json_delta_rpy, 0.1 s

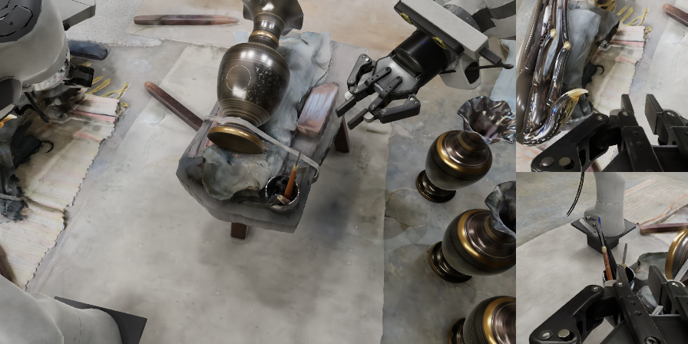R 407 -107 447, -65 65 -39, 71 70 0, 27. L 338 361 500, 44 51 -74, 27 -86 -43, 19. Camera 3 -46 899, 51 11 -86, 22 -98 0

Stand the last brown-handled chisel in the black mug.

{"right": {"position": {"x": -0.2, "y": 0.1, "z": -0.4}, "grip": 0.30}}
